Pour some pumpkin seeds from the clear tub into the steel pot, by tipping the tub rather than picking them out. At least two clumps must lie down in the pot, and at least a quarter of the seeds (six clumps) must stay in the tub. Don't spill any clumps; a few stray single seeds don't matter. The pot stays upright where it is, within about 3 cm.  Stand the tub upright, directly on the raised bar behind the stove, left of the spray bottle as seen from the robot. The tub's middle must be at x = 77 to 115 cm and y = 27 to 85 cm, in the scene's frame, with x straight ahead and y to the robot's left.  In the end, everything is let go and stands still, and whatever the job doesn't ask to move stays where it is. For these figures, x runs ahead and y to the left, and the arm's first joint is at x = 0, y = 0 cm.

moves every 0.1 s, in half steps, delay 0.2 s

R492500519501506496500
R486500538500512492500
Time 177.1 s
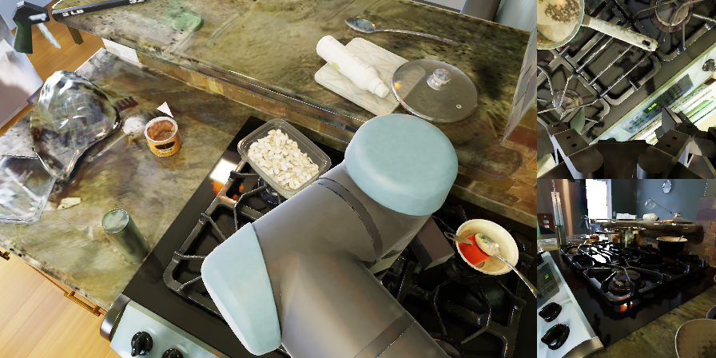C557 R522630289498600501537501407085

R471504569499524484500
R465506589500530482500
R455510605501534478500
R454510609499534477500
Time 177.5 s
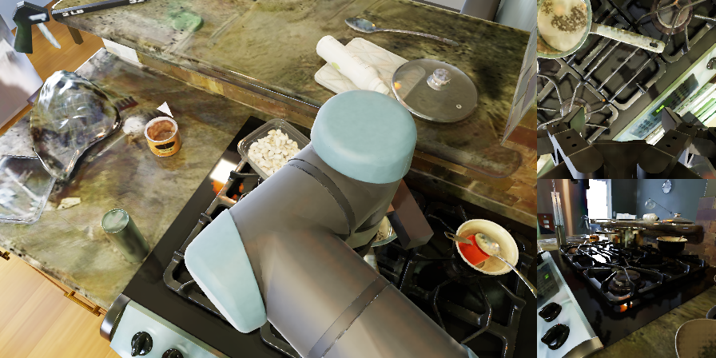C557 R518630300507600501524499403085

R450516610499534475490
R450518610499536477490
R450522610501534478480
R450524610499536477490
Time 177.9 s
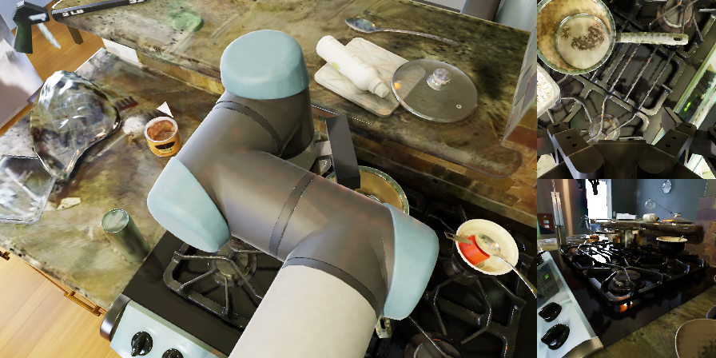C557 R509633320522598497502497400075

R450530610499534475479
R450532608499536475488
R451536604499534477478
R454538601499536477489
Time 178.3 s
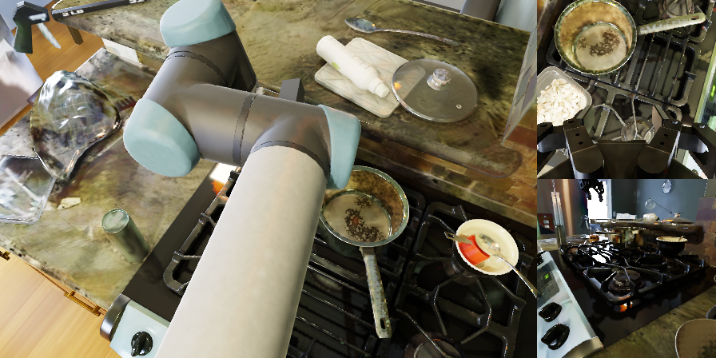C557 R500637340535593491479499402054

R457542595499536477482
R458544591499536475492
R464548582499534477492
R468552575499534475500
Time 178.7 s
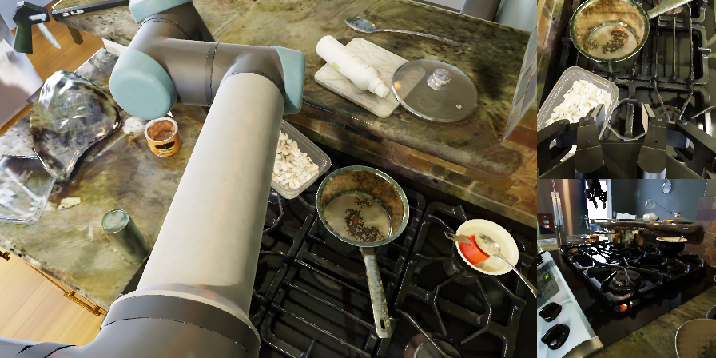C557 R492644358546587482457503410035

R477556560499536477500
R481556551499536475500
R493556533499534477500
R502554521498530479500
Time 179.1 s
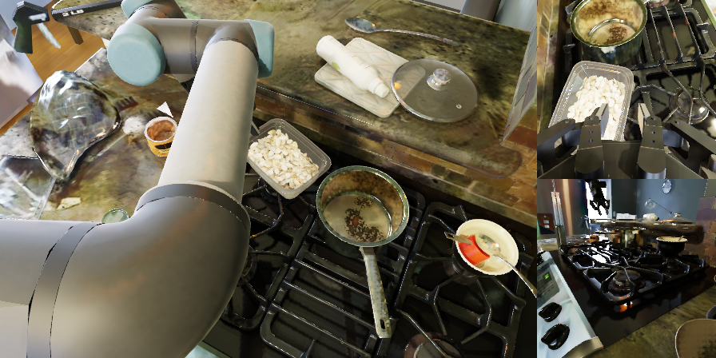C557 R488653371553580470439511422034

R507544506497522485500
R508532500498516489500
R505518497499508494500
R502510498
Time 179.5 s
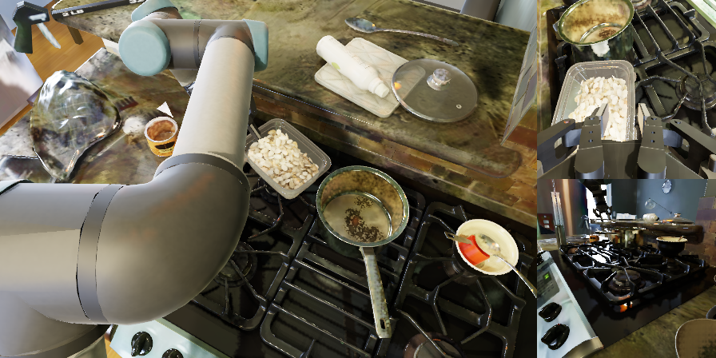C557 R488660373556574462429518432034

R502504498
R500504498
R500504498
R500504498
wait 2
R506518491
R512536482
R523552476
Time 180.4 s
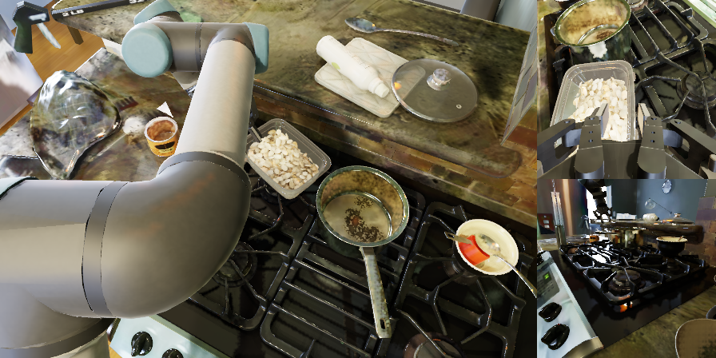C557 R489662373556573461428519433034

R527554477
R529548482
R526540483
R521526488500502500466
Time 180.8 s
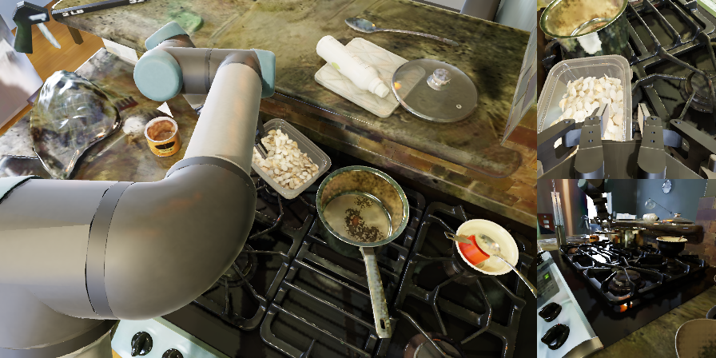C557 R493673369556573460428519433034

R516520491500502500466
R509506496502500500466
R504502499502500500482
R502496498
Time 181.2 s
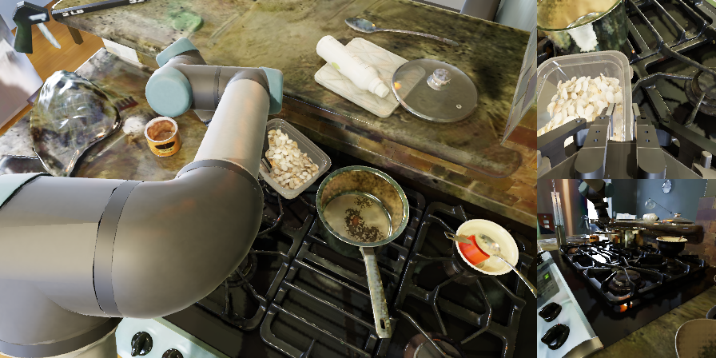C557 R496678367556573460428519433003

R502496500
R502496500
R502496500
hold
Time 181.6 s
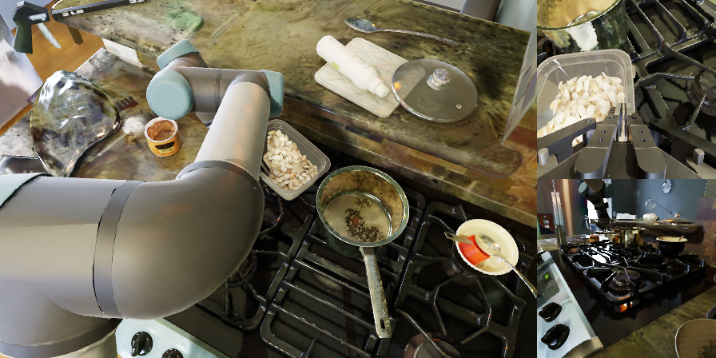C557 R496678367556573460428519433003

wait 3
R498486502
R495474505
R492448507
R490430510
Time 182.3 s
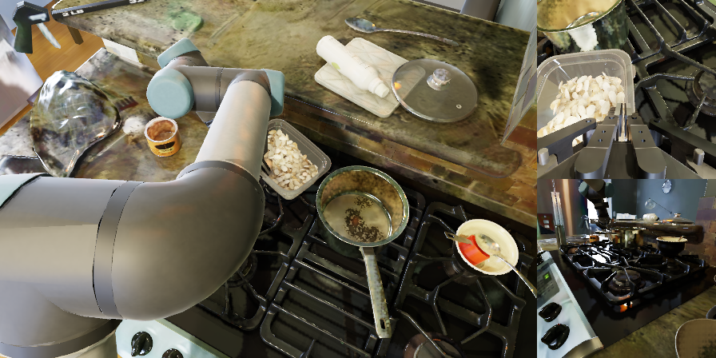C557 R496676367556573460428519434003

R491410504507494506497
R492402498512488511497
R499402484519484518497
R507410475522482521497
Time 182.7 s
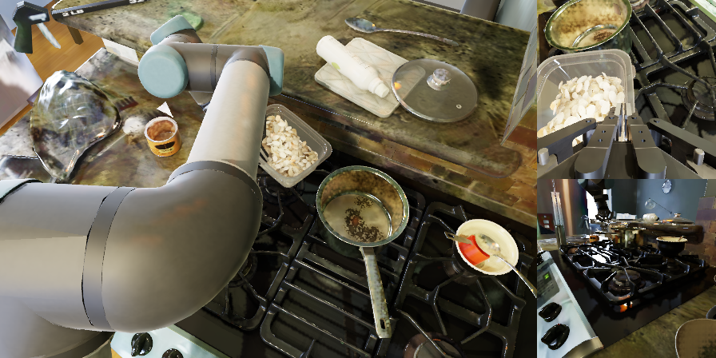C557 R495661368554576464429519432003

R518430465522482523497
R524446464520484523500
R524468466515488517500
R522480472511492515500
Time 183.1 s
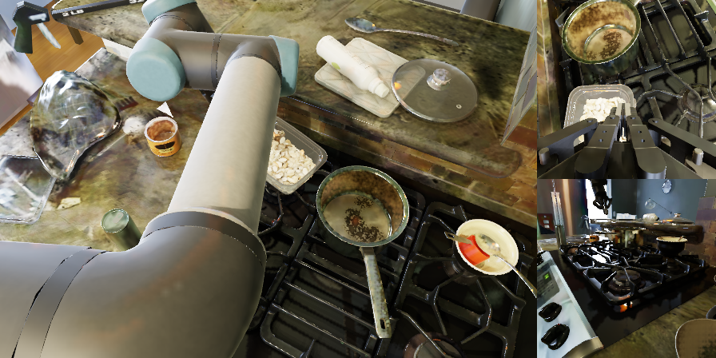C557 R497647363546587480434518427001

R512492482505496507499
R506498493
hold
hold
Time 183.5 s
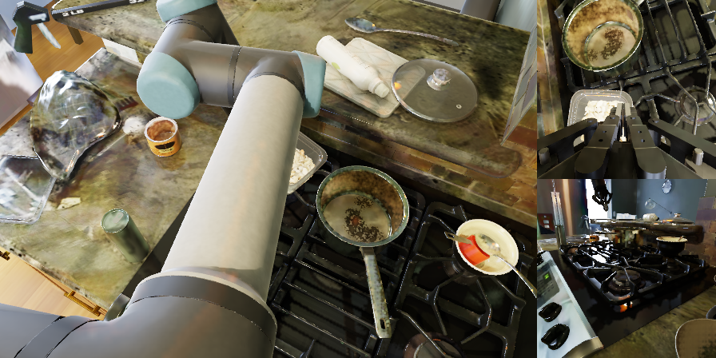C557 R500645359541590486436518426001

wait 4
R487502514495502495499
R474502525492504490499
R451504547487508485514
R439508556485508483514
R430528567482510480533
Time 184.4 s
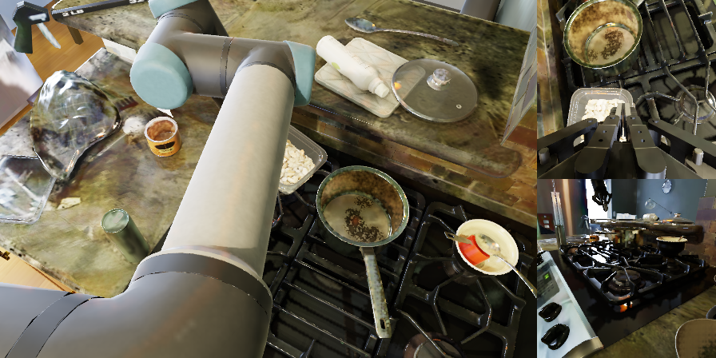C557 R496645363545587481435518426001

R431546565480510477521
R458566544484510480518
R485576523485508483505
R509564504492506490500
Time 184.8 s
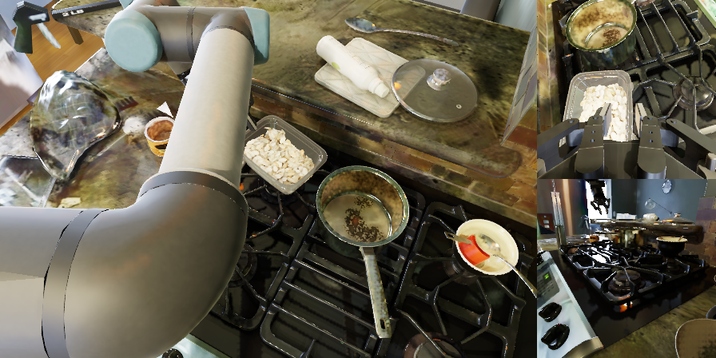C557 R485652374555577468432518429034

R513548499493504492500
R509522496
R504510499
hold
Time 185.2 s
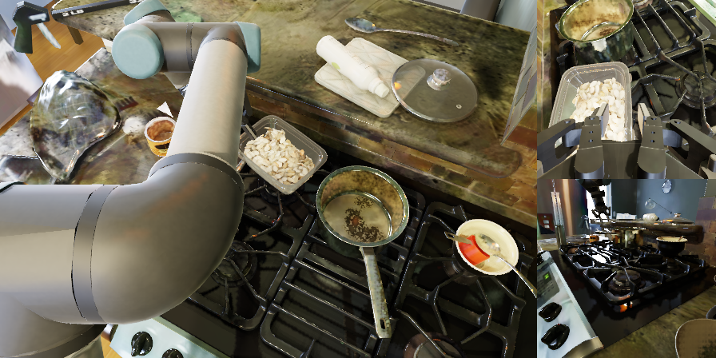C557 R486661374558573463431519430034

hold
hold
hold
hold
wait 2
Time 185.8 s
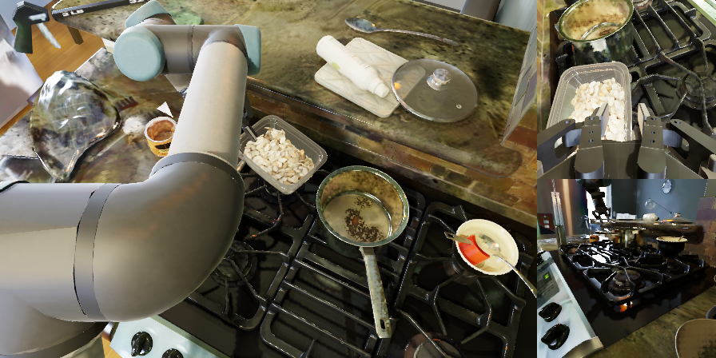C557 R486661374558573463431519430034

R509518496
R517534489500498500500
R526552483
R530556482
R532552484
R528542485
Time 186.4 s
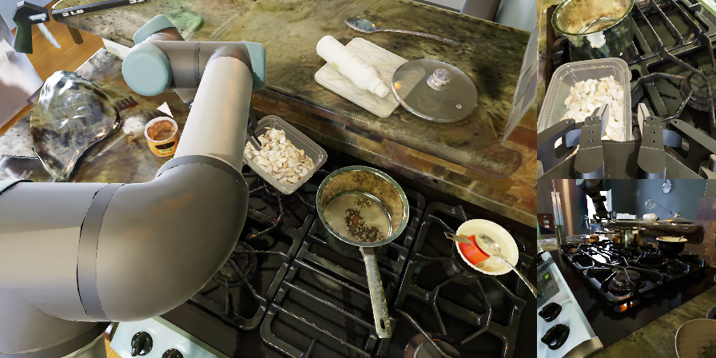C557 R490670371558573463432519429034

R521530490500498500466
R516524491500498500466
R509510496500498500467
R505504495500500500482
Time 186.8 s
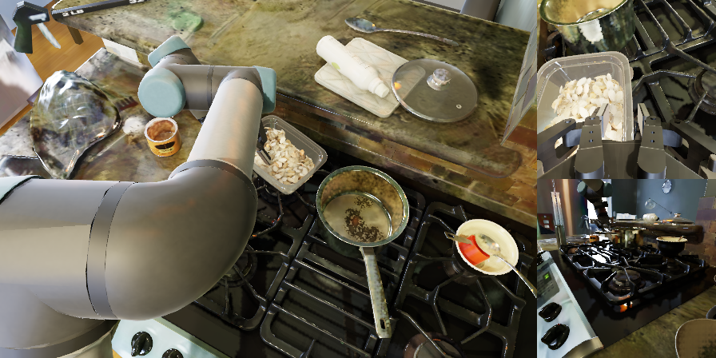C557 R494677370558573464433519429018

hold
hold
hold
hold
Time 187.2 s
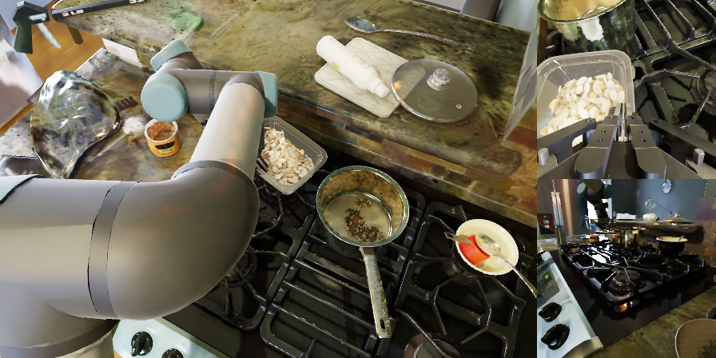C557 R495677369559573464433519429003

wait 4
R500486498
R500474498
R500446498
R500428498
R501406494507496506497
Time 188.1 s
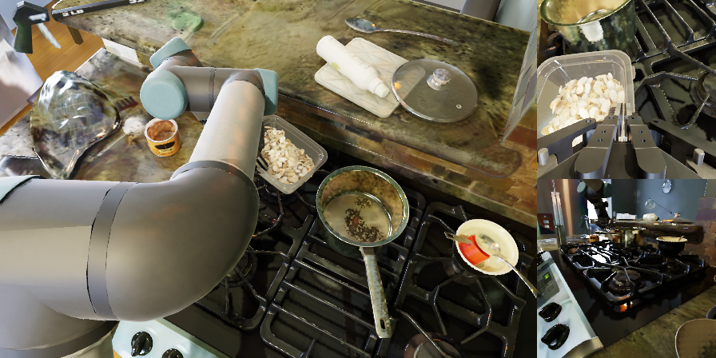C557 R495674369559572463433518428003

R502398490512492511497
R506396481520488521497
R512402474521486525497
R517422467523486525497
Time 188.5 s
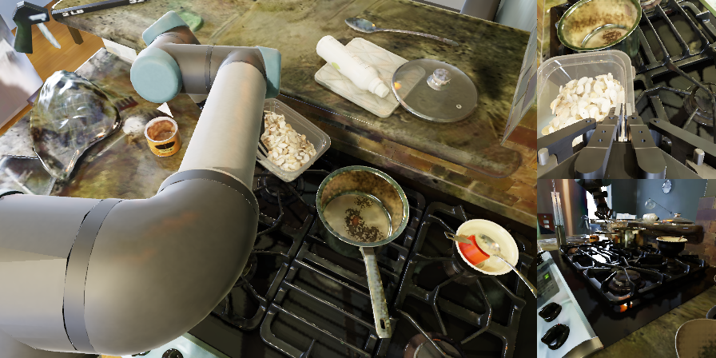C557 R495658368555578470435518427003

R520436465520488523497
R517460469517492518497
R516470473511494515497
R510486484507496508497
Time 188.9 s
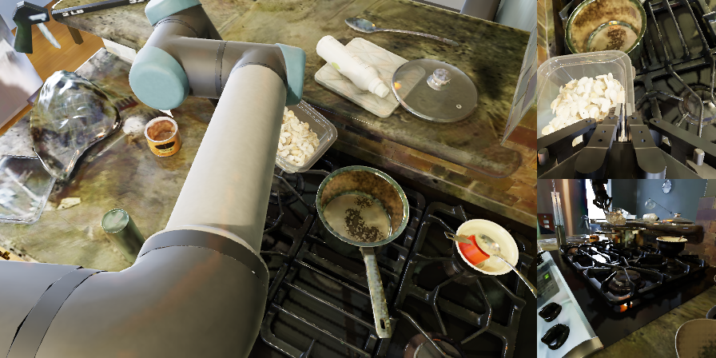C557 R498647362544588484438518424003

R504490491
R500494498
R500492498
R500494498
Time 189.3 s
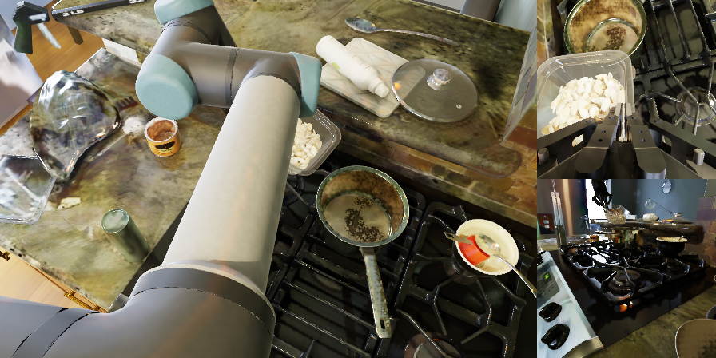C557 R499646360542590487438517423003

R500496498
R500498500
hold
hold
